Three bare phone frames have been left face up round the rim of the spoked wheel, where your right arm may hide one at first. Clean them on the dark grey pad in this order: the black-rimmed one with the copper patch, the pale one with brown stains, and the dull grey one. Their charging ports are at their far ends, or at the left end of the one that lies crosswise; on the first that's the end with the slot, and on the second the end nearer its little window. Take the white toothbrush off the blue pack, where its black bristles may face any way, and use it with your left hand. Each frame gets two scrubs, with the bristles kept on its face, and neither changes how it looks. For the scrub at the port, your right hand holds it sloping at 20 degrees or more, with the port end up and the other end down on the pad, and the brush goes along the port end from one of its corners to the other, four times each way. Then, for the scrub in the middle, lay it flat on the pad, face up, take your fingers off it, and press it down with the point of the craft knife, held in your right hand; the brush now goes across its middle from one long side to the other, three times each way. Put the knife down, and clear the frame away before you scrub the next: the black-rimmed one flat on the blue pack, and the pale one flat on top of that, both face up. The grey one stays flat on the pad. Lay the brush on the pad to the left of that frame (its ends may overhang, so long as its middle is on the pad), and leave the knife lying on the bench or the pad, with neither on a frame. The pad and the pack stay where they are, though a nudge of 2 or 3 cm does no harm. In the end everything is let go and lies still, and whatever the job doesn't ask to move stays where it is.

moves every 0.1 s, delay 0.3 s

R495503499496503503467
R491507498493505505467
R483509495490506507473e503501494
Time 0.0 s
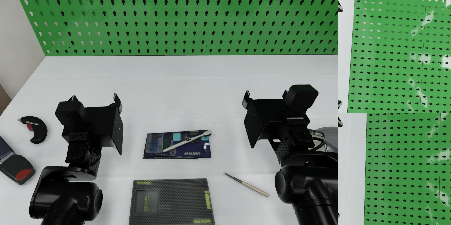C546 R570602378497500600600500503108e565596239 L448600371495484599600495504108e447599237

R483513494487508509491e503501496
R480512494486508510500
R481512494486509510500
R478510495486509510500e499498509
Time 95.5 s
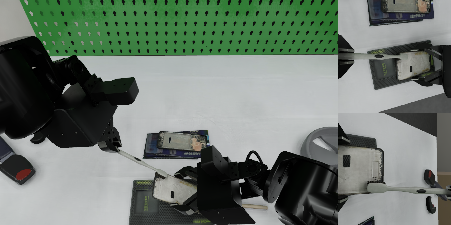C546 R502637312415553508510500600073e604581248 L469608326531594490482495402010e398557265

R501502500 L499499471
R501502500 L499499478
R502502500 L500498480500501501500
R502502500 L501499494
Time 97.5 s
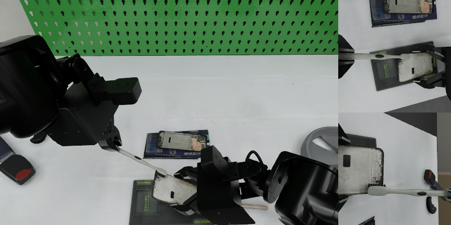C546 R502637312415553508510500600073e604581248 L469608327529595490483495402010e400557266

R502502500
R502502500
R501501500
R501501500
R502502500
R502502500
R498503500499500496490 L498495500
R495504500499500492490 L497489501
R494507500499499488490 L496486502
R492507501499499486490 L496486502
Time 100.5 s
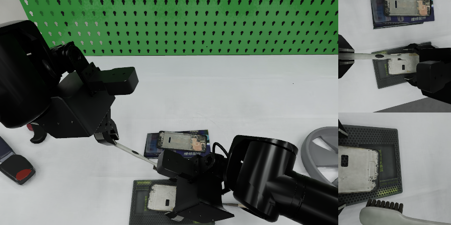C546 R499648312446584505509500600089e593580261 L468602327529595490482495402010e398553267

R505486499500500501500
R512473499
R526477500500501504500
R537488500501501506500
R545497496500501506500
R532501495499501503500
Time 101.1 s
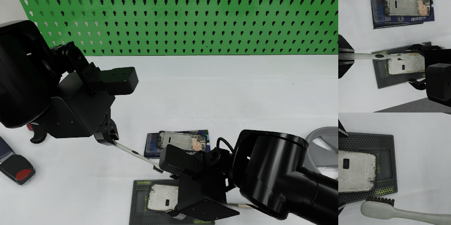C546 R500640312443582505508500600089e597578260 L468602327529595490482495402010e398553267

R532503496499501503460
R533500494500500507460
R544503496500501507465
R535507495498501503484
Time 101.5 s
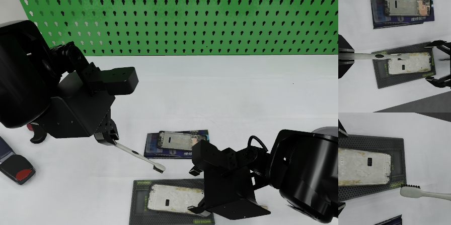C546 R513637312436577506509499600084e609574253 L468602327529595490482495402010e398553267

R533506495499501503495
R534501495500500507500
R544503495499501507500
R534505496499501503500
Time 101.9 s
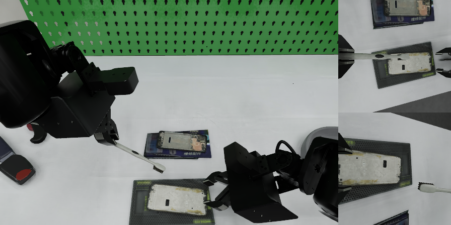C546 R524636311429570506508499600046e617569247 L468602327529595490482495402010e398553267

R530504496499501503500
R527501496500501505500
R530504497500501504500
R524504496499500503500
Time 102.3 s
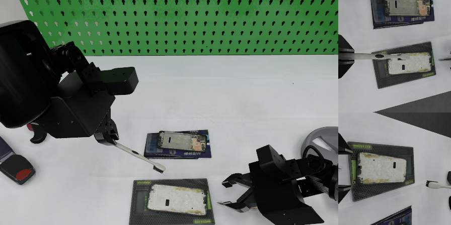C546 R536635310423563506508500600046e622565242 L468602327529595490482495402010e398553267

R516503498
R513502499499501501500
R512501498500501502500
R512501498
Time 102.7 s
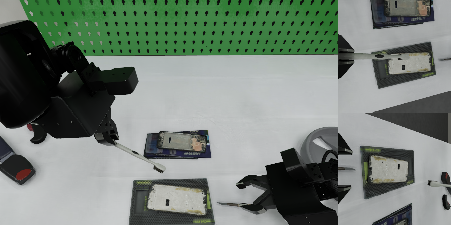C546 R545635309419559506508500600046e624564239 L468602327529595490482495402010e398553267

R511502498499500501500
R510501499499500502500e499503495
R510502500
R508502497500501502500
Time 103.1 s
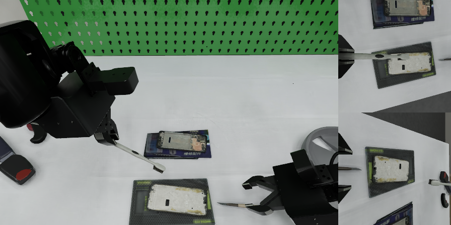C546 R548635308418557506508500600046e625563238 L468602327529595490482495402010e398553267

R505503497
R503502499
R502502499
R501501499
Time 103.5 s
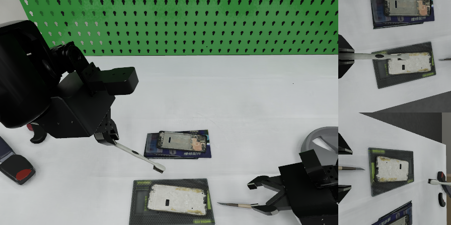C546 R551635308416554507508500600046e625564237 L468602327529595490482495402010e398553267

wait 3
R499510500500500499486
R496516500500499499486
R493517500500498500490
R493513501
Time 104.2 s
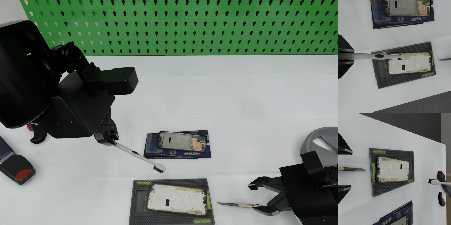C546 R552636308416555507508500600044e624564237 L468602327529595490482495402010e398553267

R496507501
R496506500
R497506501
R496507500
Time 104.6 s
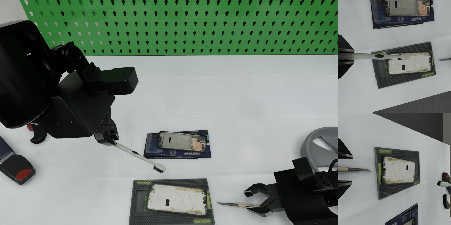C546 R550642308417555506507500600032e621568238 L468602327529595490482495402010e398553267

R496507501
R496507501
R496507500
R497504500500499500468
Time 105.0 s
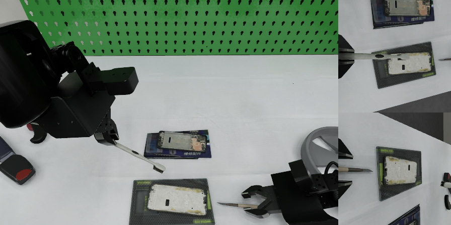C546 R550644308417555506507500600032e620570238 L468602327529595490482495402010e398553267

R498501500500499500468
R499499501500499500478
R500500501500499500492
R500500501501500500492
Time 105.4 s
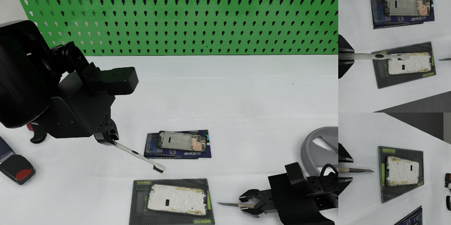C546 R549646308417555505507501600015e618571239 L468602327529595490482495402010e398553267

R499500500501500500492
hold
hold
hold
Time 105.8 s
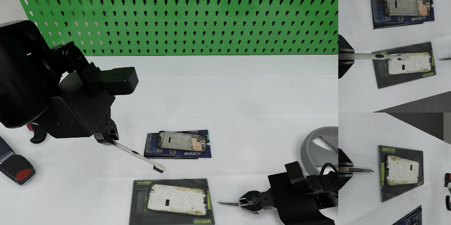C546 R549646308416555505507500600009e618571239 L468602327529595490482495402010e398553267

hold
R496487500499500497492 L502510498500499496500
R493475501499500494492 L503521496500497492500
R487473503500500489492 L502533492499496489500
R484480505500501485492 L502538491498495487500
R485486503501500489492 L500530492498496490500
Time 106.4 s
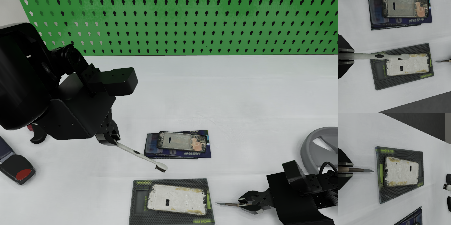C546 R547644308418557504506501600009e620570239 L469604327532594491483497402010e398555266

R484487504501499489492 L500530492498496490500
R484491504500500486492 L502530493499495488500
R481487506501500489492 L500531492498495490500
R482488506501500491492 L499527492498497492500
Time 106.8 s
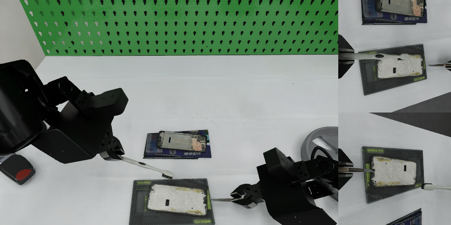C546 R542638308429571504507501600009e623564241 L471615325548588493487499401010e396561259

R486491505500500492492 L501522494499497493500
R486491504501500493492 L501519495499497494500
R488493505501500494492 L501515495499498495500
R491494504501500497492 L500510497500499496500
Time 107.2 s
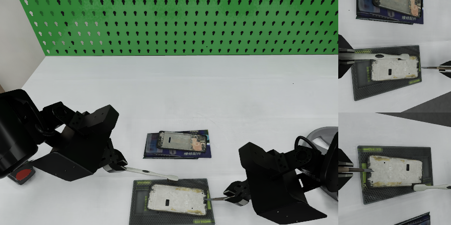C546 R536635308442581503508502600009e622565245 L471625323559580495492500400010e396565253

R493497504501500498492 L501509498500499497500
R495500503500500497492 L501508498499499497500
R493500502500500497492 L501509498499499497500
R492499503501500497492 L500509499500498497500
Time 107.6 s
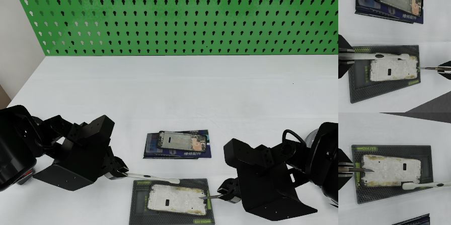C546 R533634309448586504508501600009e619566250 L472630321565576497495500400010e396568251

R493500502500500497492 L501509498500498497500
R494500502 L501507498
R496498503 L500504498
R499499502
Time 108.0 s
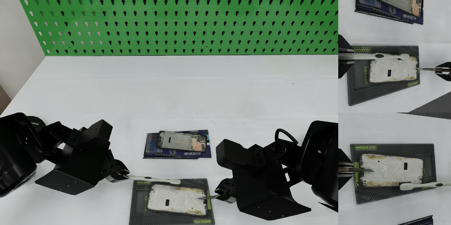C546 R531635309453588503509501600009e617567252 L472633321568574498496501400010e397569250

hold
hold
hold
hold
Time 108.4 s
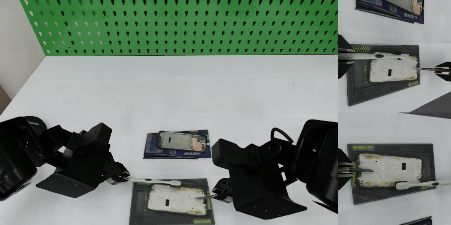C546 R530635309453588503508501600009e615568253 L472634320568573498497500400010e397570250

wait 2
R502502499 L502504501
R504505497501502500492 L504508501499500499500
R504505497 L504507500
R502504496 L504506499
R500502498 L504506499
R500503498 L505508498
R500503498 L503507499
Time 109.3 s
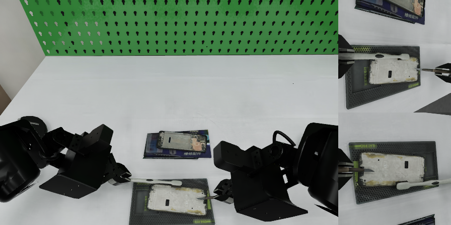C546 R531636309454588505510500599009e616568252 L473636321569572498497500400010e398571250

R500503498 L502507499
R500503499 L501506499
R500504499 L501505499
R499503498 L501504499
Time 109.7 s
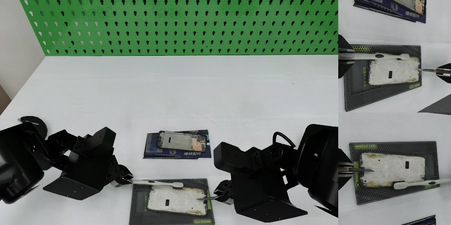C546 R531637309453588505510500599009e616568252 L474639321569572498497500400010e400573250

R500503498 L501503499
R500503498 L501503498
R500503497 L501502498
R500503497 L501502498
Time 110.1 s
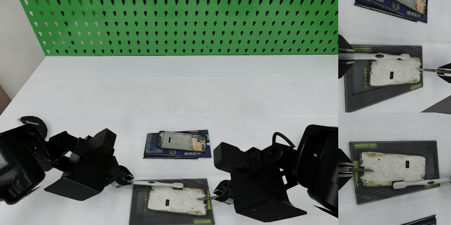C546 R531637310453588505510499599009e616568252 L474640321569572498497500400010e400573250

R500503497 L501502498
R500502497 L501502498
R500502498
R500502498
R500501498
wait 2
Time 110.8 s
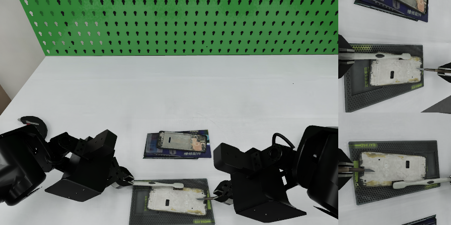C546 R531638309453588505510499599009e616568251 L474640321569572498497500400010e400573250

L499500492
R500501499 L498500484499500501500
L496500472
L496499465
L496500473
L497499480
L497497483
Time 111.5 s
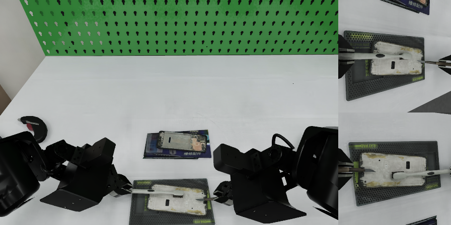C546 R531638309453588505510500599009e616568251 L474641313568573497497499400010e397572246

R500501500 L499497497500500501500
L500498513
L503497530
L503497538
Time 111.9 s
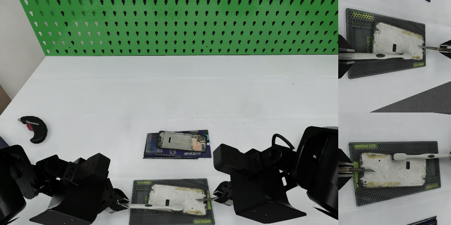C546 R531638309453588505510500599009e616568251 L473641305568573497497498400010e393569242

L503497532
L502497526502499501500
R500501500 L502498522
L501498507
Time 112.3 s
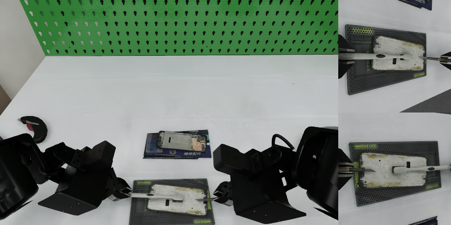C546 R531638309453588505510500599009e616568251 L474641314568574496497498400010e397572247

L498498491
L496499474500500501500
L495499466
L497498473
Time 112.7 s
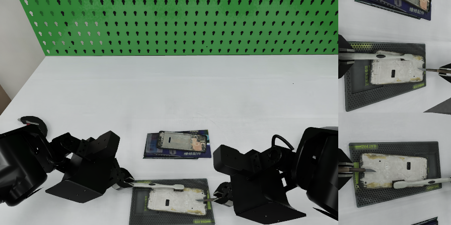C546 R531639309453588505510500599009e616569251 L474641319567574498497499400010e399573249

R499500502 L497499479
L497497482
L498497496500500501500
L500498512
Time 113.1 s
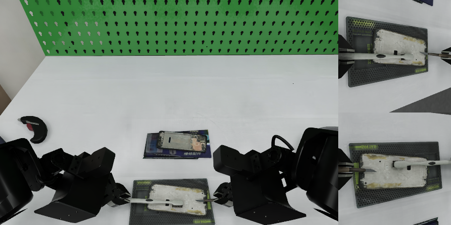C546 R531639309453588504510500599009e616569251 L473641308566575497497499400010e394570244

L503497530
R500500501 L504498538
L503497532
L502497526501500501500
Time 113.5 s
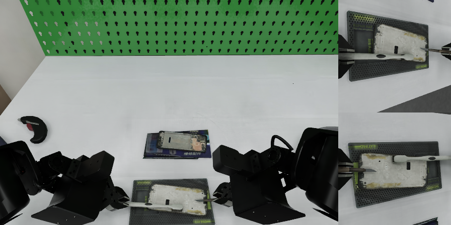C546 R531639309453588505510500599009e615569251 L473641308565576496497498400010e394569243

L502498523
R500501500 L501498508
L498498491
L496499474
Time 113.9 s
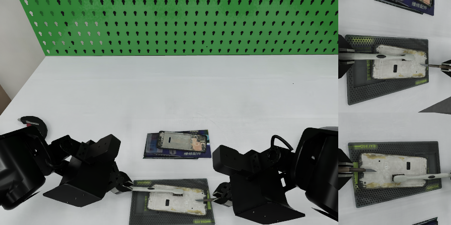C546 R531639309453588505510500599009e615569251 L474641318565576496497498400010e398572249

L495499466500500501500
L496499473
L497498478e491497484
L497497481e491496485
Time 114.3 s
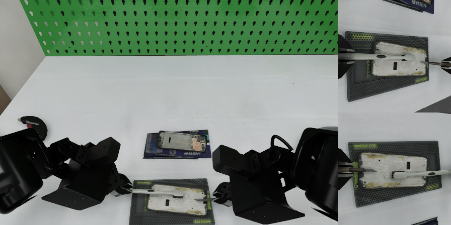C546 R531639309453588505510500599009e615569251 L474641313564577497497499400010e397571247

L499497496
R500501500 L501498513500500501500
L502497526
L503497527
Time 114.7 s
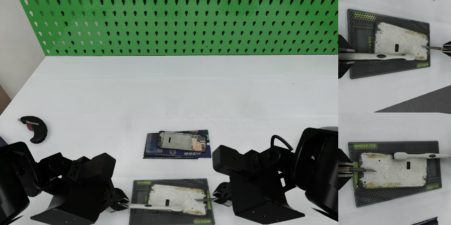C546 R531639309453588505510500599009e615569251 L473641305564577497497499400010e393570242

L502497524
L502497519
L501497516
L501498513
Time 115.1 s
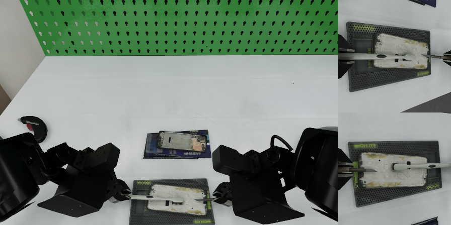C546 R531639309453588505510500599009e615569251 L474641312563578497497498400010e396571245

L500498511
L500498510
L500499510
R500501500 L501499510500500501500
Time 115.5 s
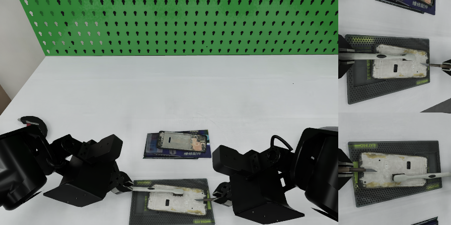C546 R531639309453588505510500599009e615569251 L474641317563578497497498400010e399573249

L501498509
L500497506
L499498503
L499499502
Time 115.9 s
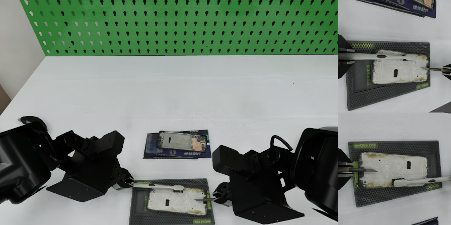C546 R531639309453588505510500599009e615569251 L474641320562578496497498400010e401573251

L499498502
L500498502
L500498502
hold
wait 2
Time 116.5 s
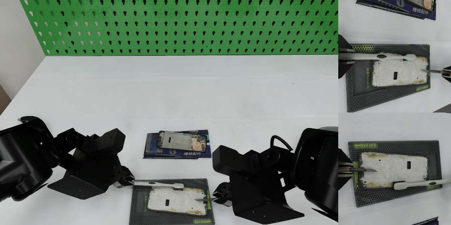C546 R531639309453588505510500599009e615569251 L474641321562578497497498400010e401573251

hold
R505493499500499503492 L498488500
R510486499500499506492 L496476500501500501500
R519492501501500509492 L489468502502502504500
R523502500501500511492 L482467502502503506500
R525509498500501509492 L481471504502503506500
R524509498500501508492 L480472504502503507500
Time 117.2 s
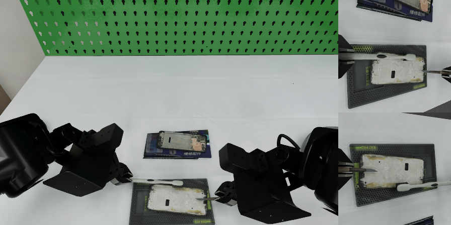C546 R532636309447585505509500600009e618567249 L473635321561579496496498400010e399571251

R521507499501501510492 L478471503502503507500
R521508499500501509492 L478471503502503507500
R519510499500500508492 L477471504502503507500
R516509500501500508492 L477470503502503508500
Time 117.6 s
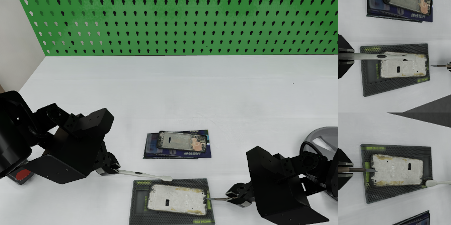C546 R540638309435576505508500600009e623564242 L466624321553584495492499400010e394564252

R513508501500500507492 L478472504503502507500
R508508500500500504492 L482476503503502506500
R503507502 L484481502501502505500
R501506502501500502492 L488483502501502504500
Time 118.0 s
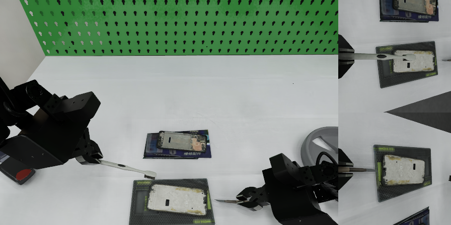C546 R547642308427568506508500600009e624565239 L456613322544589494488499401010e389557252

R501505502 L490487502501502504500
R500503501 L493491501
L495494501
R499498501 L495494500501500502500
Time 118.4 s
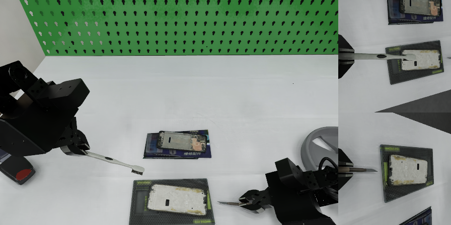C546 R549646308425566506508500600009e622566239 L451606322538592494485500401010e387552252

R500498501 L495494500
R500498501 L495493500501501502500
R500499501 L494494500
L495493501500501502500
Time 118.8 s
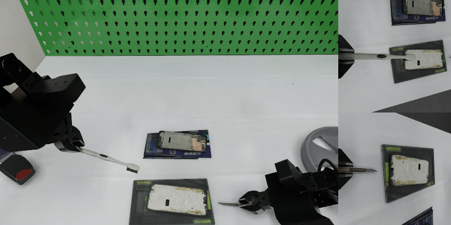C546 R549646308425566506508500600009e622567239 L449603323536593495485500401010e386551252

L497496500
R500499501500500500526 L499498501
R500499501500500500526
R500499501500500500521
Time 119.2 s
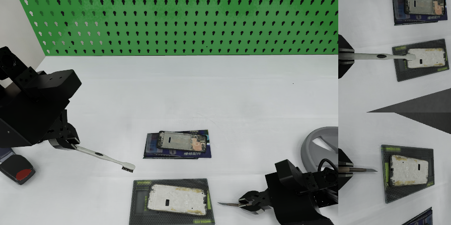C546 R549646308425565506508500600009e622567239 L447601323534594494484500401010e386549252

R500500501500501500507
hold
hold
hold
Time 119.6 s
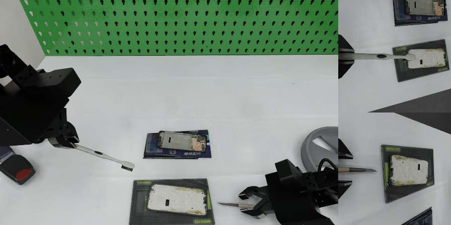C546 R549646308425565506508500600032e622567239 L446600323534594494484500401010e386549252

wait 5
R493489500500500499500
R487477501500500497500
R475478503500499494540
R469486505500499491540
R463490504500499492540
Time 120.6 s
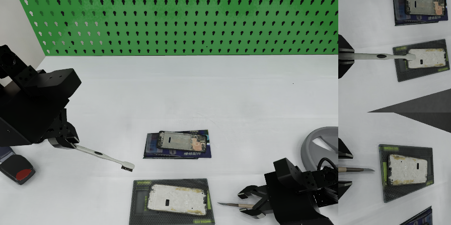C546 R547644308426567506509501600033e622567239 L446600323533594494484500401010e386549252

R460491505501499492533
R459493506501500492522
R457492506500499492511
R471492505501499496500
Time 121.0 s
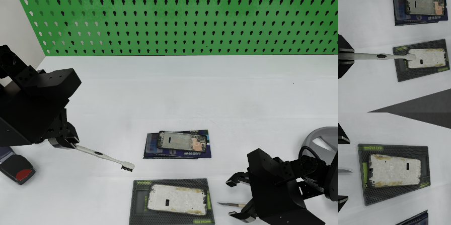C546 R536640309435575505510502600079e621567243 L446600323533594494484500401010e386549252

R474492505501499497500
R479497504500500495500
R473495503501499496500
R477494504501499497500
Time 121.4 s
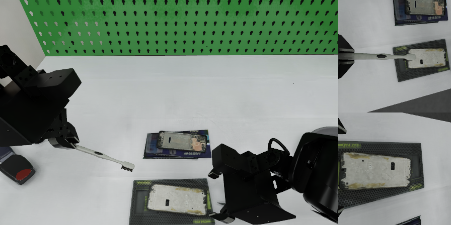C546 R524639310442582505510501599096e613571250 L446600323533594494484500401010e386549252

R484495503
R487496503501499498500
R489498502
R488497502500499498500
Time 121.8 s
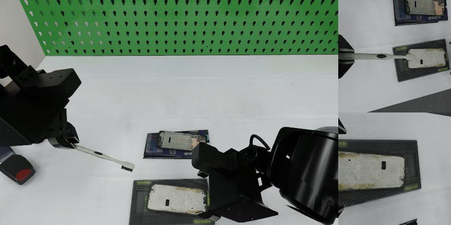C546 R517638310447585504510501599096e608574255 L446600323533594494484500401010e386549252

R490497502
R490497502501500498500
R491498502
R492498502500499499500
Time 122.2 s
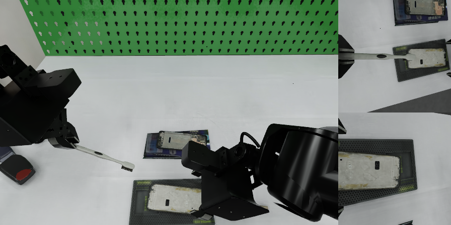C546 R513638310450587504510501600096e604575258 L446600323533594494484500401010e386549252

R495498502
R498499502
hold
hold
